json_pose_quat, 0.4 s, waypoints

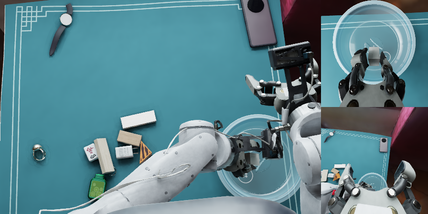R 461 -251 284, 82 10 -56, 14 -99 3, 121. L 311 -229 43, -2 -61 -79, -100 4 0, 32. Camera 185 6 1092, 25 -2 -97, -7 -100 0
{"right": {"position": [0.461, -0.251, 0.284], "rotation": [0.019, -0.879, -0.071, -0.470], "gripper": 0.121}, "left": {"position": [0.311, -0.229, 0.043], "rotation": [0.234, 0.656, -0.681, 0.225], "gripper": 0.032}}

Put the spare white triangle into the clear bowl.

{"left": {"position": [0.313, -0.228, 0.031], "rotation": [0.232, 0.657, -0.681, 0.227], "gripper": 0.000}}
